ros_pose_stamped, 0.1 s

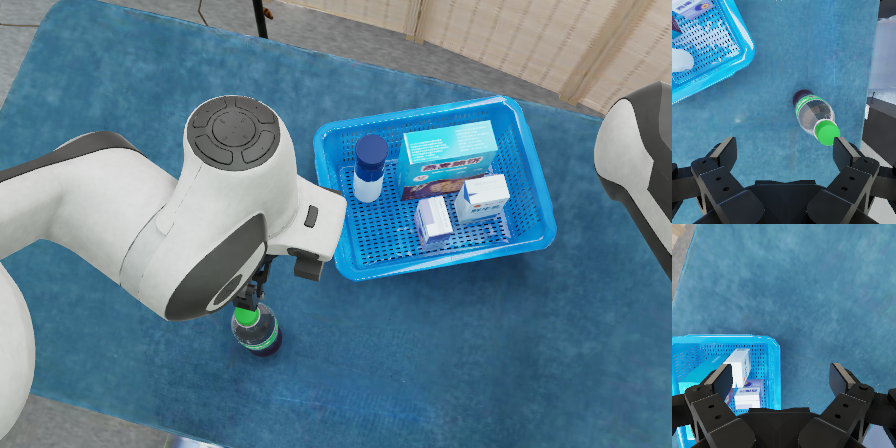R 609 -291 333, 0 0 -100, -89 -46 0, 84. L 404 119 306, -3 2 -100, -100 -5 3, 85. Camera 225 -25 1082, 30 9 -95, 30 -96 0
right_pose: {position: {x: 0.6087, y: -0.2907, z: 0.3328}, orientation: {x: -0.854, y: 0.520, z: 0.001, w: 0.000}}
right_gripper: {position: 0.0845}
left_pose: {position: {x: 0.4037, y: 0.1187, z: 0.3064}, orientation: {x: 0.723, y: -0.690, z: -0.018, w: 0.004}}
left_gripper: {position: 0.0848}

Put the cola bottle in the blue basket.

right_pose: {position: {x: 0.6087, y: -0.2908, z: 0.3330}, orientation: {x: -0.854, y: 0.520, z: 0.001, w: 0.000}}
right_gripper: {position: 0.0847}
left_pose: {position: {x: 0.3460, y: 0.1324, z: 0.3034}, orientation: {x: 0.701, y: -0.713, z: 0.000, w: -0.003}}
left_gripper: {position: 0.0849}
